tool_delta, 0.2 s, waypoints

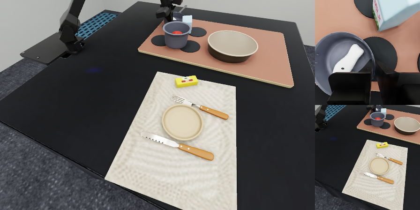R 68 333 806, 30 95 -5, -37 7 -92, 2. Camera 374, -2 81 58, 100 2 0

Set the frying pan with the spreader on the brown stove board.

R501500499500501500521
